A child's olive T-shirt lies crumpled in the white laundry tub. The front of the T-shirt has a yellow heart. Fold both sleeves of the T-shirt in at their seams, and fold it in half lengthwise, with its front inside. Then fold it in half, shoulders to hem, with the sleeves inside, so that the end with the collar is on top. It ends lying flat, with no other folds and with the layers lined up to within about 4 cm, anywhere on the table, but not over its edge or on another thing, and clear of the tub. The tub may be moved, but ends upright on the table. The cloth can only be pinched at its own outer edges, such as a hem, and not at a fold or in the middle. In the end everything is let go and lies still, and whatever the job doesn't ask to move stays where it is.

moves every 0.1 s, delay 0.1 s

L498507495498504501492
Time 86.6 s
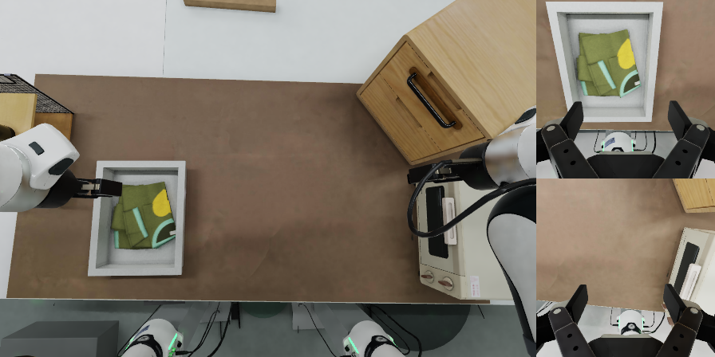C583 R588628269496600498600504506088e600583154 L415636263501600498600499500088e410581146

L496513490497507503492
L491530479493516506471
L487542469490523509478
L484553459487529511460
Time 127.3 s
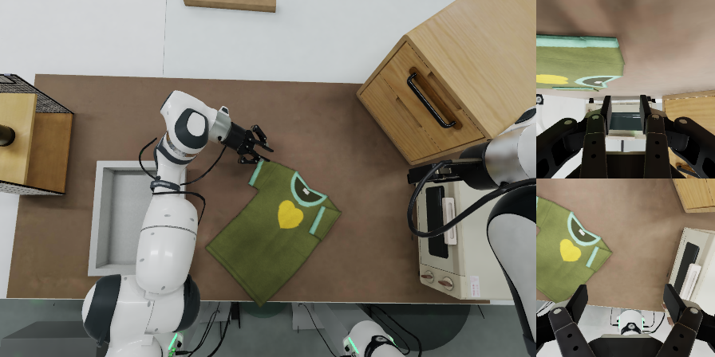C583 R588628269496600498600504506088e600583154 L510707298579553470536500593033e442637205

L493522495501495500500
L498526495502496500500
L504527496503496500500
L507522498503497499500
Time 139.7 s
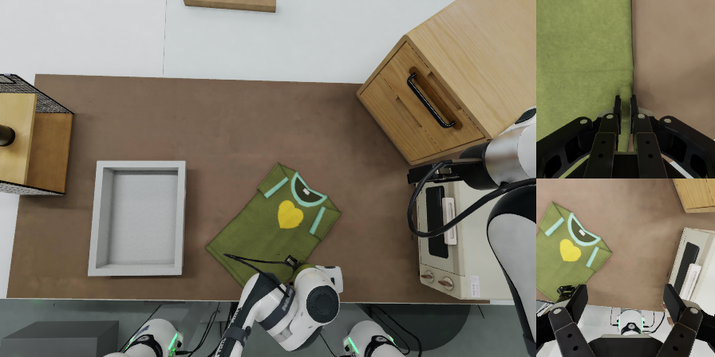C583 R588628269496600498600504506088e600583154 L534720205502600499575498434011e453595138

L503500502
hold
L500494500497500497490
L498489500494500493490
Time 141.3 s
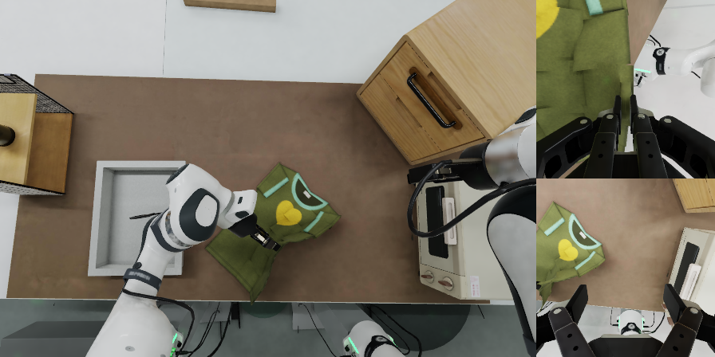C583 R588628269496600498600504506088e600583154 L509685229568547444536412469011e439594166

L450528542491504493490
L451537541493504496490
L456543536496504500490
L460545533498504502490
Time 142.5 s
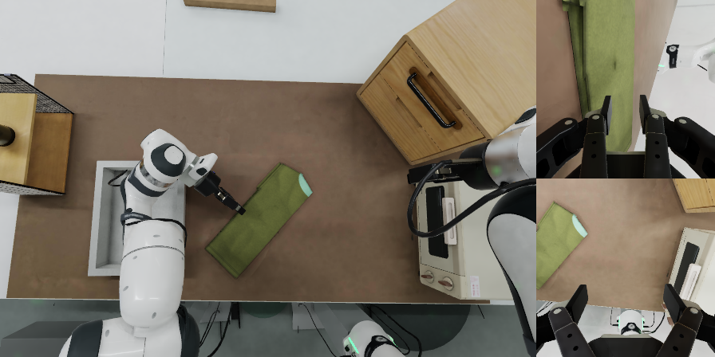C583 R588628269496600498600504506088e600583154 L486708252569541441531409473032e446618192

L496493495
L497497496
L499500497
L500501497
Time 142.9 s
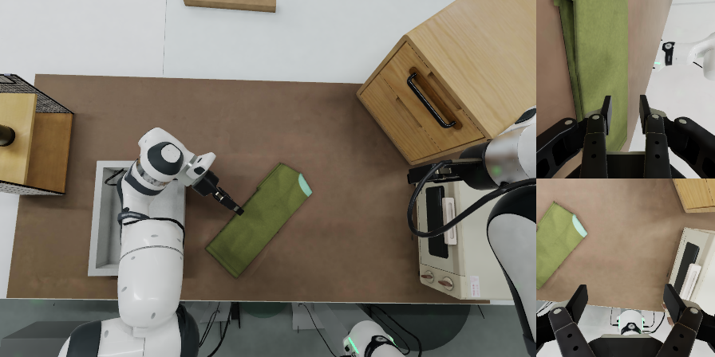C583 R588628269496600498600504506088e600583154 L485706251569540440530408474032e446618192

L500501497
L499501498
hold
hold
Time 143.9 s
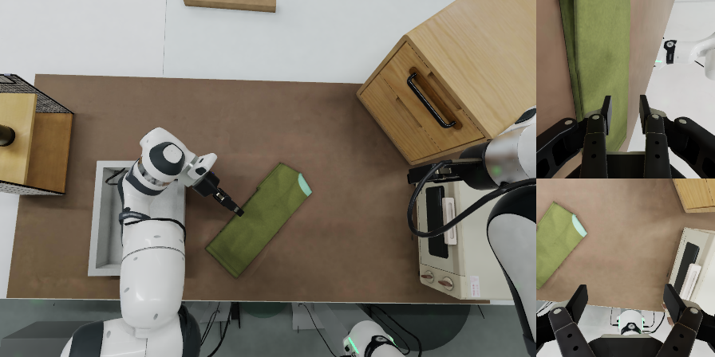C583 R588628269496600498600504506088e600583154 L485706250568541439532409474032e446618192

R477526504501493499483 L483483514501499501500
R466539508501489499488 L474474520
R454554511502485498472 L463461523502495506500
R447564512502483497483 L455451524503493510500
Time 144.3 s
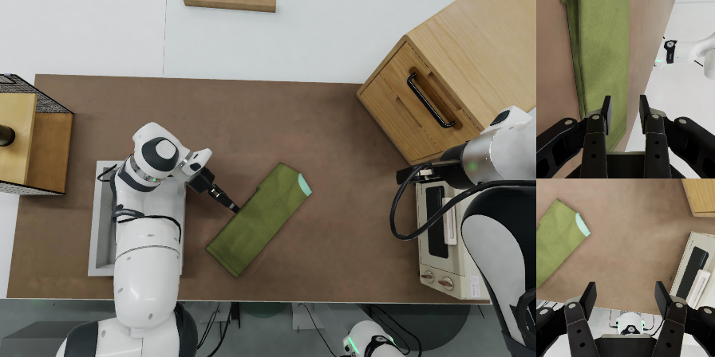C583 R582634270496600498599504511070e599584154 L480702254567543440534410473032e444617193

R447571512504482497471 L450440519506489516500
R449574512505481497486 L449431514508486520500
R454576511507482499486 L449427509509483524500
R459577510508483500500 L451429506511480525500e490445440
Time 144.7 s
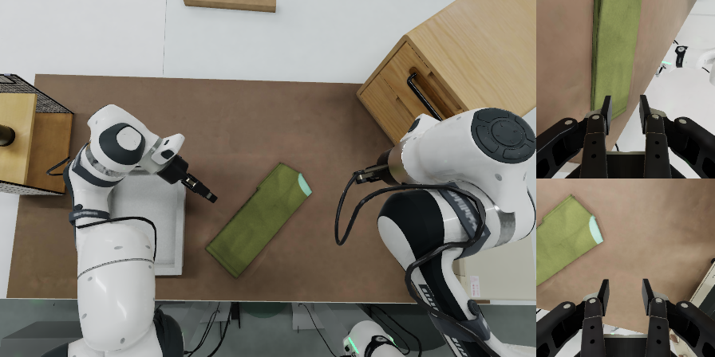C583 R564654274497600500596503528041e596585157 L463687262563558448553419473032e440610189

R463579509510484502500 L452435503512479526500e491450437
R464580508511485503500 L451441502512478526500
R465581507511486503500 L448451503512478527500
R464581506512486503500 L445458505512477527500
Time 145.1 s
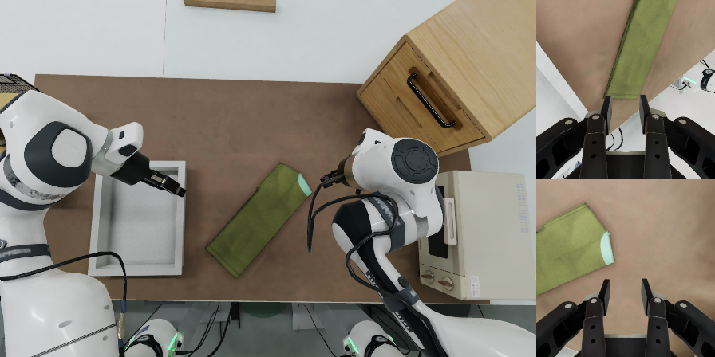C583 R550681278493599509590503543040e594587162 L443662265545584471582448478032e439597172

R466574506511486503500 L441466507512477528500
R469568506510487503500 L438471509512477530500
R477551505508490502500 L442478509512479528500
R483537505507492501500 L445483510511480528500
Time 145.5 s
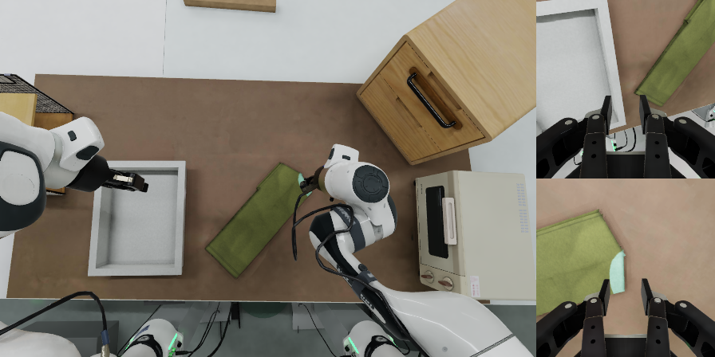C583 R540702279487598516585502552040e592589168 L425648268522597490597477493032e441593161

R490519504505494500500 L456492509509484523500
R495507503504496500500 L465498507507488518500
R498501502503497500500 L477505505504493512500
R499499502503497500500 L485509504503495507500
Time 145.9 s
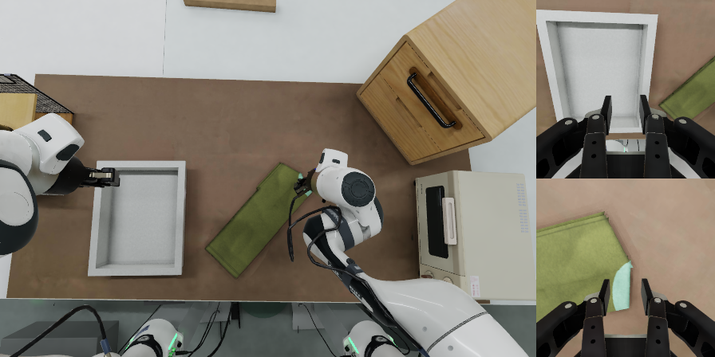C583 R538707280486597518584502554040e590591171 L416642269505600499600495504032e446594159

R499500501502497500500 L490511503502497503500
R499500500502497499500 L492512502
L493511502
L493511502
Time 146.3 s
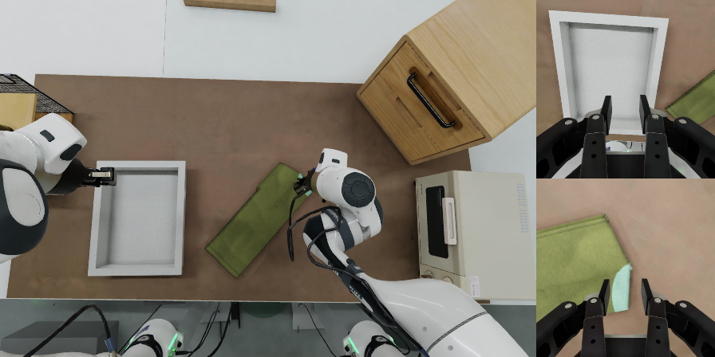C583 R537707281486597519583501556040e590591171 L413642270500600500600500506032e449596159

L496510502
L499507501
L501503501
L502500501
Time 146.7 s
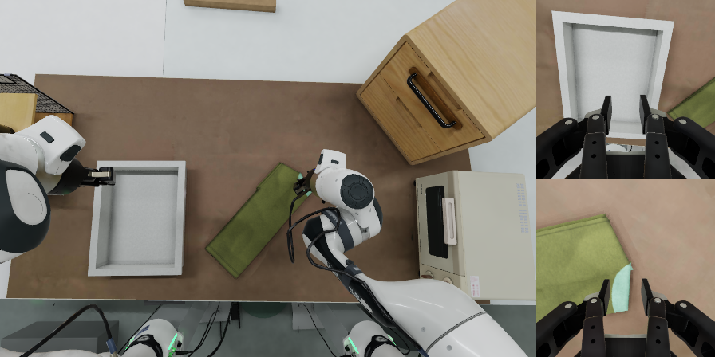C583 R537707280486597520582500557040e590591171 L412645270500600501600500507032e449596159

L502499501
L502498501
hold
hold
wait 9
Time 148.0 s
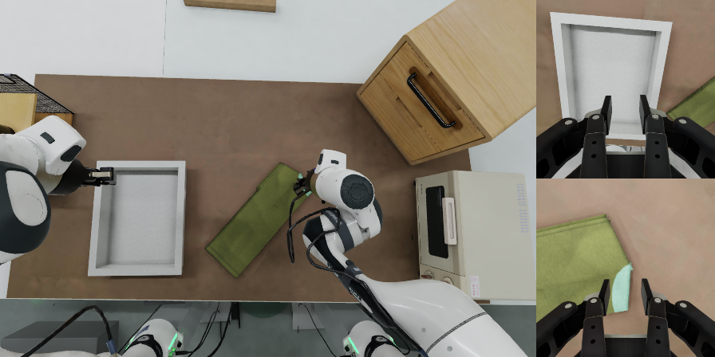C583 R537707280486597520582500557040e590591171 L412645270501600501600499507032e449596158

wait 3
R501503500
R500507501
R500516501500499500500
R499524503500498501500
R498531505500497501500
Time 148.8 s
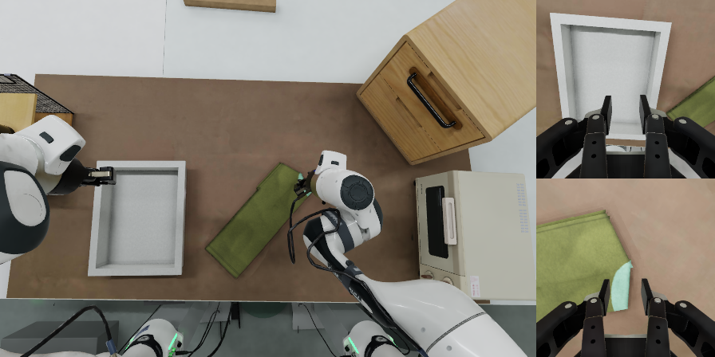C583 R538708280487597519582500557040e590591171 L412645271501600501600499507032e449596158

R497536507500496501500
R497533508501496501500
R496528509501497501500
R496519509501498501460
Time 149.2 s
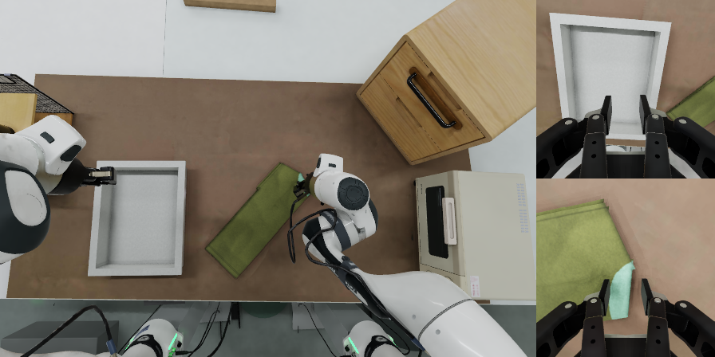C583 R538717279486597519581500559040e590593174 L413645271501600501600499507032e449596158

R496511508501498501460
R497506508501498501461
R499508506500499500479
R499508506500499500488
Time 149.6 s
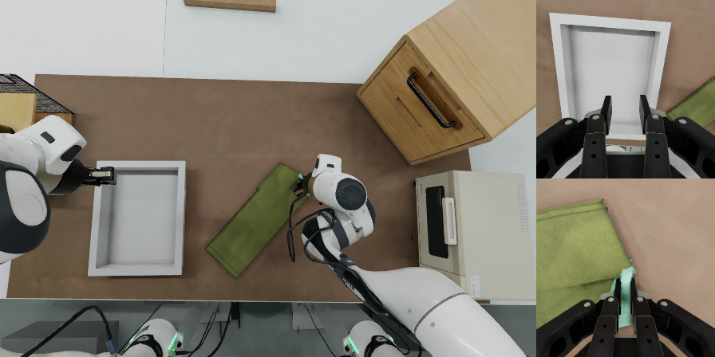C583 R538718280486597520580500559012e589594176 L413645271501600501600499507032e449596158

R498508506500499500488
R498507506500499500488
R498507506
R498507505
R499507505
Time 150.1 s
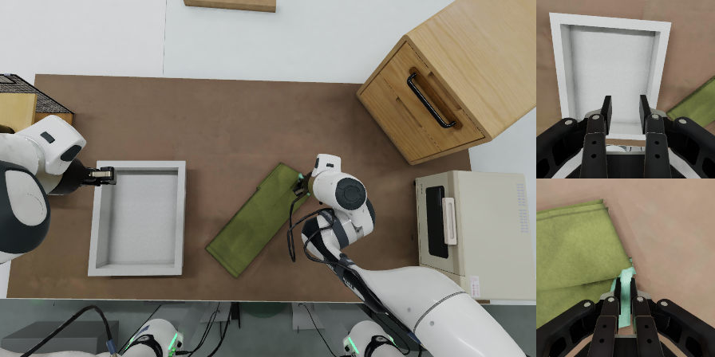C583 R538718280486597520580499560012e589594176 L413645270501600501600499507032e449596158

R499507504
R499507504
R499507504
R499507503
R499507503
R499507503
R499507503
R499507503
R499507503
R499507503
R500507502
R500507502
R500507502
R500507502
R505505507
R509504511
R522501523
R534497533
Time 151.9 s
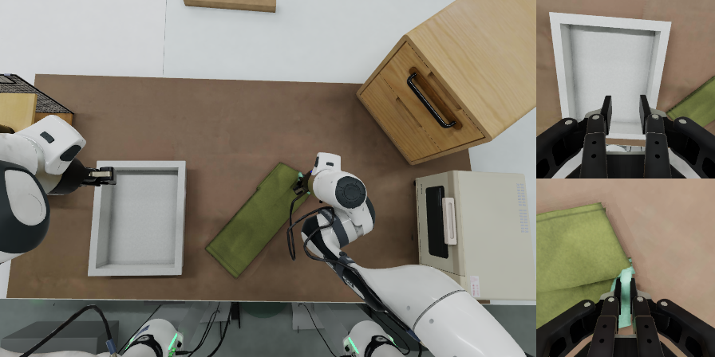C583 R538718282486597521579499561012e590595178 L413645270501600501600499507032e449596158

R544494541
R548490543
R546487543497501502490
R542484542497500502490
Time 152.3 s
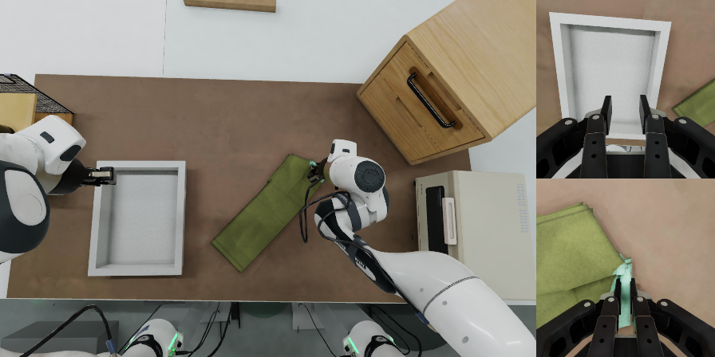C583 R552717293487597522580497560012e593597181 L413645270501600501600499507032e449596158

R532480534501500499490
R522477527504500496490
R505469508512500490490
R492461494518500484490
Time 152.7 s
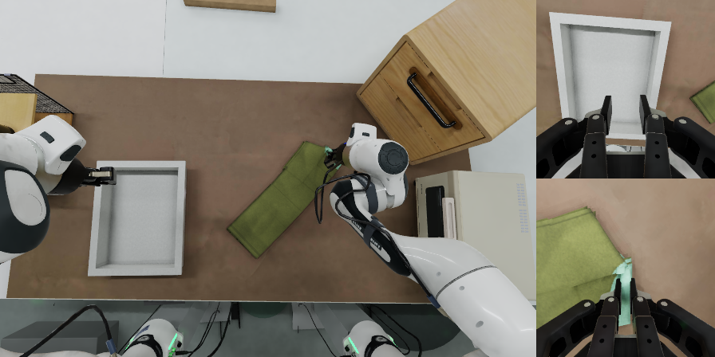C583 R564714304490596525579492561012e595599183 L413645270501600501600499507032e449596158

R479448478523502481490
R472437463524502482490
R472428453524503483490
R476423449524503485490
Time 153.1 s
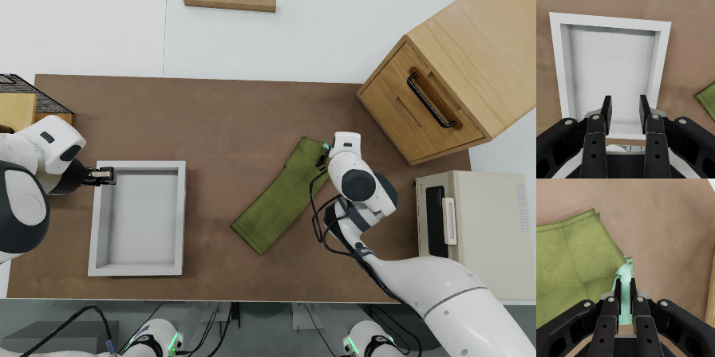C583 R557703303510588546572462558012e589595176 L413645270501600501600499507032e449596158

R479430444522505486490
R479437442520505487490
R475447438519505488490
R472455435517505489490
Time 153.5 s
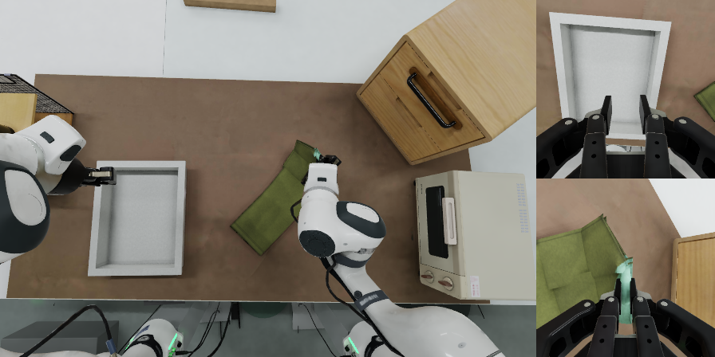C583 R546686291523573564563439548012e588587161 L413645270501600501600499507032e449596158

R469461434517505490490
R469464434517505490490
R469471435516504491490
R469477437515504492490
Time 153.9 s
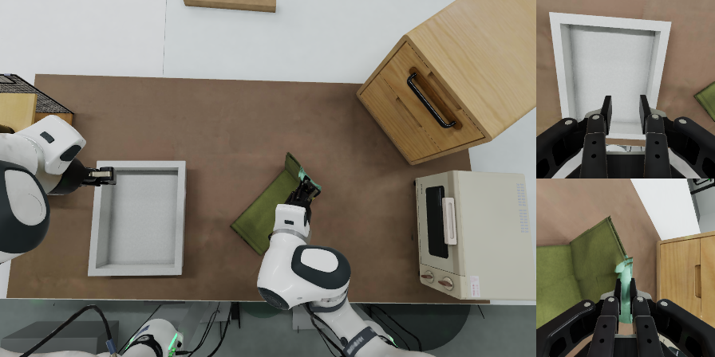C583 R532678273531560574554425538012e587584151 L413645270501600501600499507032e449596158

R468487438513504493490
R468495439512504494490
R467504442511504495490
R466512444510504496490
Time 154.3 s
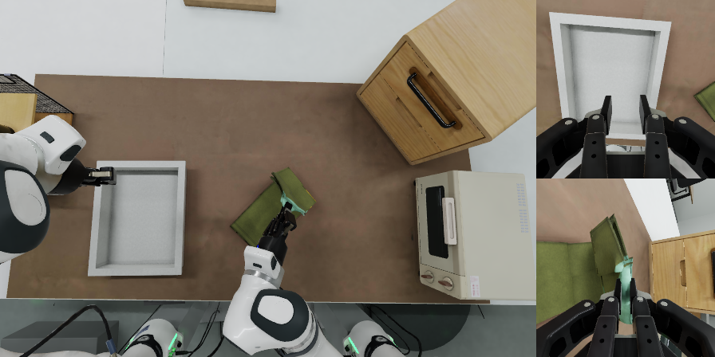C583 R517676252536548580547417529012e582584147 L413645270501600501600499507032e449596158

R466522448508504497490
R466529451506505499490
R466535455504505500490
R467540456502506501490
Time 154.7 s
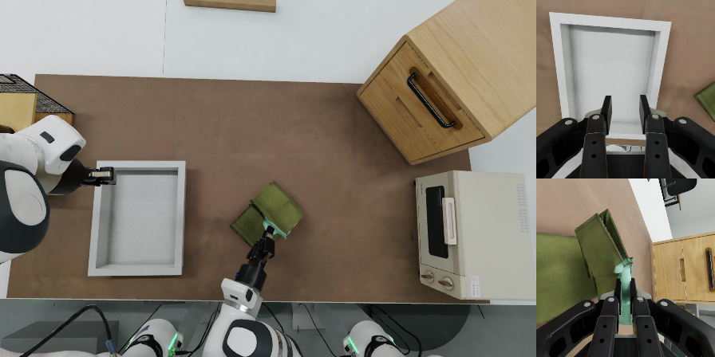C583 R506685239536543583543414526012e574587148 L413645270501600501600499507032e449596158

R471544460501507502490
R473545462500507503490
R480536471500507503490
R486526478500507503490
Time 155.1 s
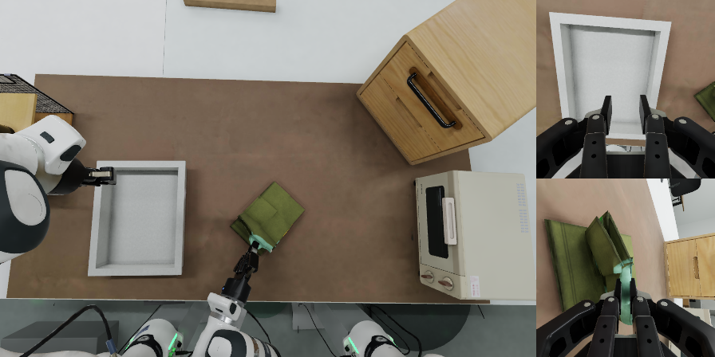C583 R496700227535544583544414526012e562593151 L413645270501600501600499507032e449596158

R494511487500507502529
R500499492501507502529
R504493494501506502529
R505490494502506502517
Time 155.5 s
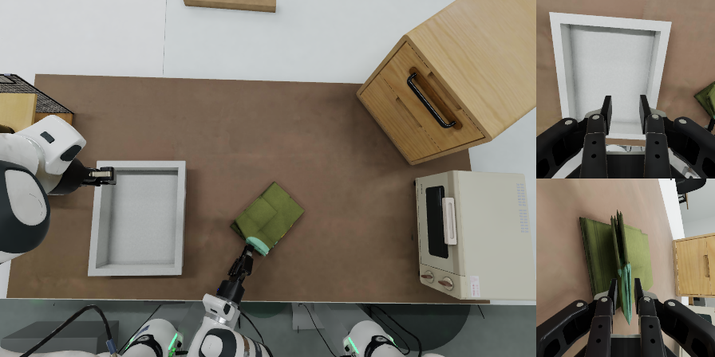C583 R492707224536545582545415527030e556597153 L413645270501600501600499507032e449596158

R506490494502506502500
R506490494502506501500
R505491495501504501500
R503494496
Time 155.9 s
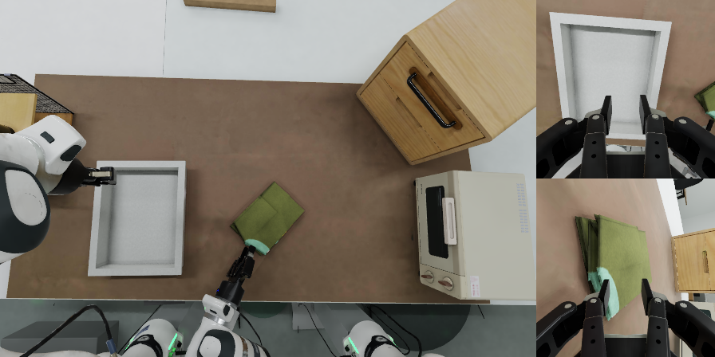C583 R492706223538544581547415525041e556598153 L412645270501600501600499507032e449596158

R503496498
R503497500
R502497500
R502497500
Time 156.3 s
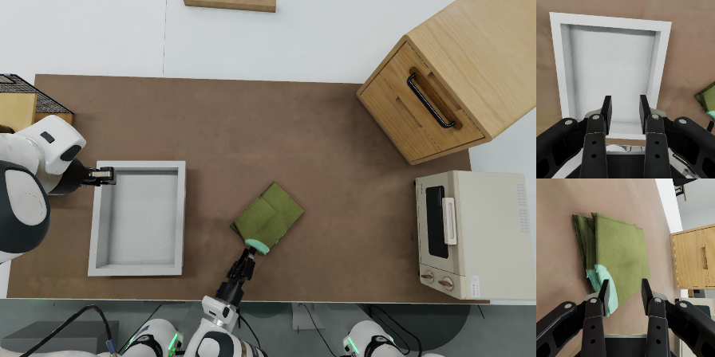C583 R493705222539544581547415524041e556598153 L412645270501600501600499507032e449596158

R502498500
R502499500
hold
R502501500
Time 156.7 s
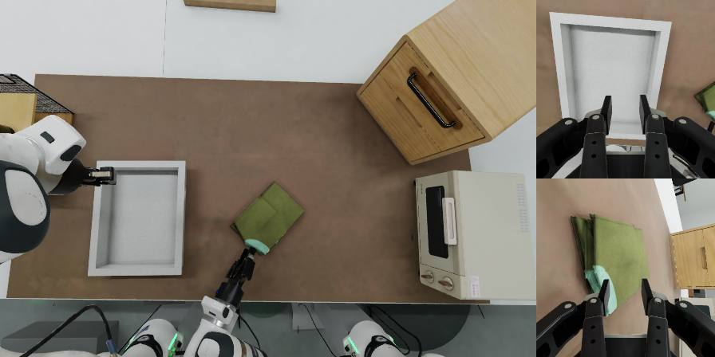C583 R493704223539544581548415523041e556597153 L412645270501600501600499507032e449596158

R502501500
hold
hold
hold
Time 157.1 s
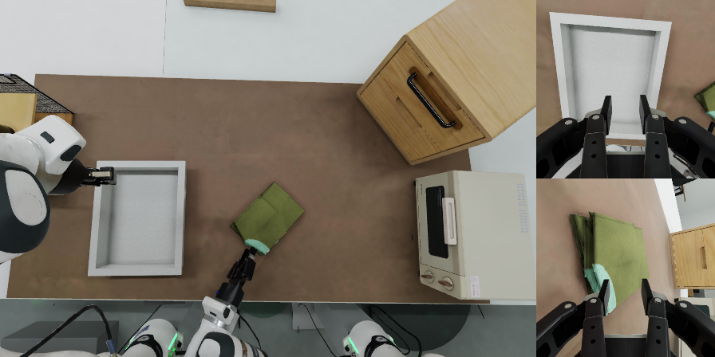C583 R493704222539544581547415523041e557597153 L412645270501600501600499507032e449596158

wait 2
R497497497
R495494493
R492485482
R490478473
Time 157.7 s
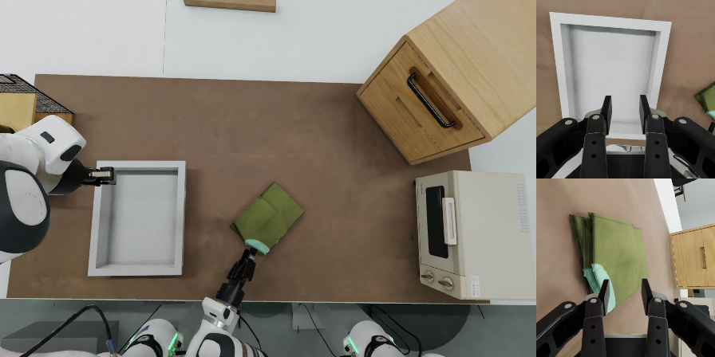C583 R493703221539545581548416524041e558596152 L412645270501600501600499507032e449596158

R498466464498500500500
R506458460496500500500
R525451461493500501495
R541447464492500502495
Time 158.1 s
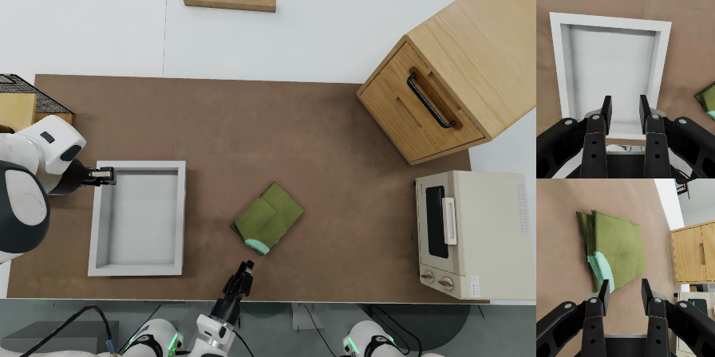C583 R492695210538549579550418527040e564591146 L412645270501600501600499507032e449596158

R557448467490499503492
R565451468489498504500
R570460468487497506500
R573467467487497507500
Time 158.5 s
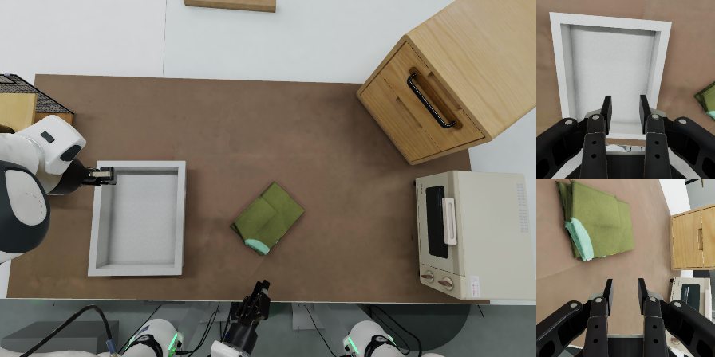C583 R505682201539556573553422533032e581584136 L412645270501600501600499507032e449596158

R569475469488497507500
R564481471489496507500
R549488478491496506500
R535492483493496505500
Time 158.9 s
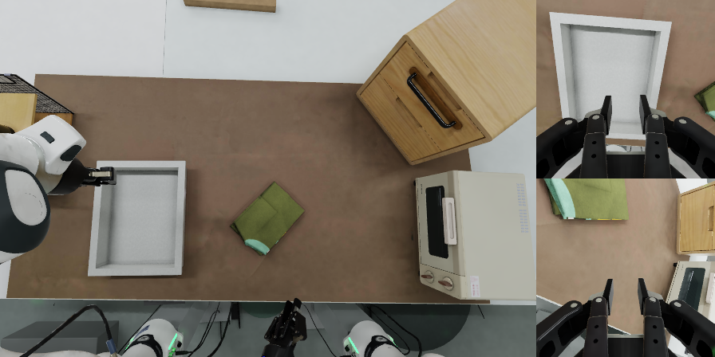C583 R525674191536566566557429541032e607582121 L412645270501600501600499507032e449596158

R518496489495496504500
R505499494496496502500
R497501497497497501500
R494502499497497501500
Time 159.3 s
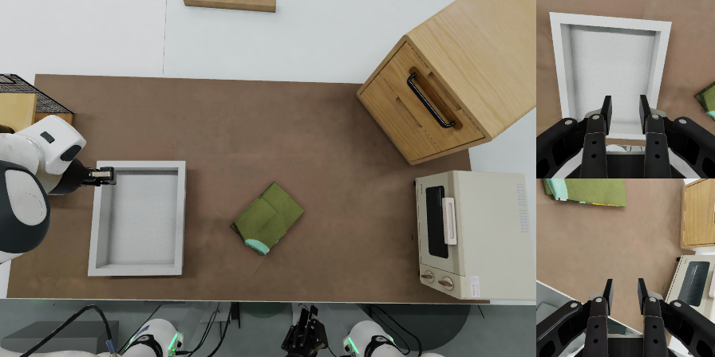C583 R533672188532570564559432544032e620585115 L412645270501600501600499507032e449596158

R492502499497498501500
R492501499497498500500
R493500499
R494499499
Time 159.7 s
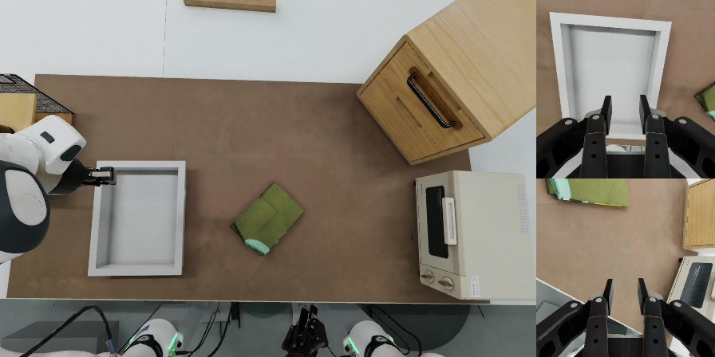C583 R533673188531571563559433545032e621585115 L412645270501600501600499507032e449596158

R495499499
R496499499
R497499500
R498500500
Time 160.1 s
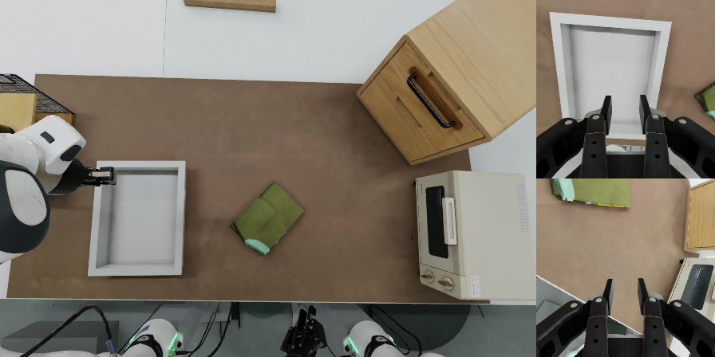C583 R532672188530571563559434547032e621585115 L412645270501600501600499507032e449596158

hold
hold
hold
R502499501
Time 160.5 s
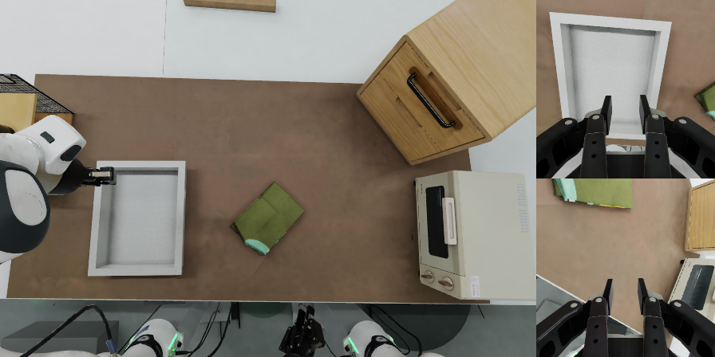C583 R531673187530572563558434547032e620584116 L412645270501600501600499507032e449596158

R502499501
R502498501
R502498500
R502498500
R502499500
R502499500
R502499500
hold
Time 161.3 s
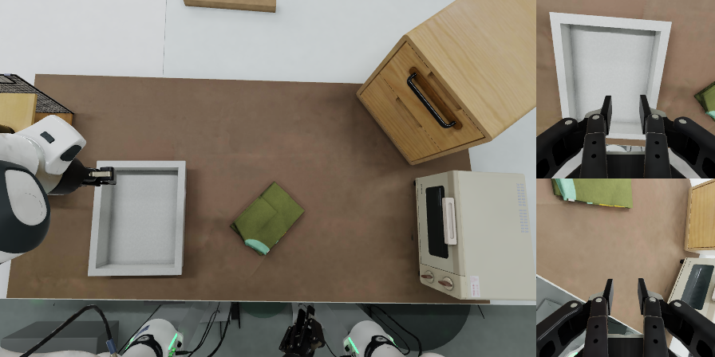C583 R531673188531572563558434547032e620584116 L412645270501600501600499507032e449596158

hold
hold
hold
hold
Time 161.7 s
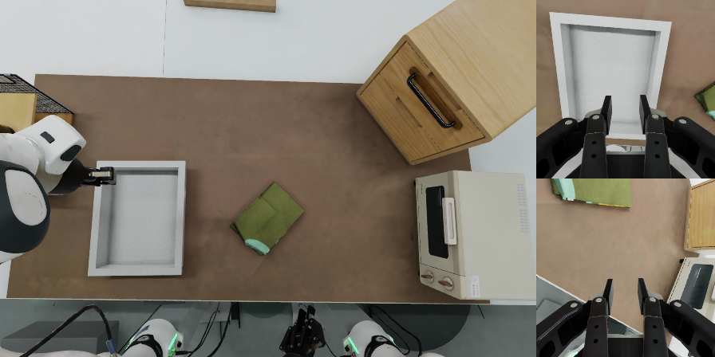C583 R532673188531572563558434547032e620584116 L412645270501600501600499507032e449596158

hold
hold
hold
hold
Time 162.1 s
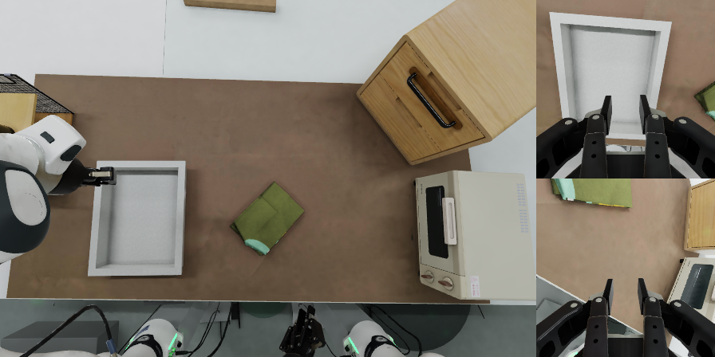C583 R532673188531572563558434547032e620584116 L412645270501600501600499507032e449596158

done
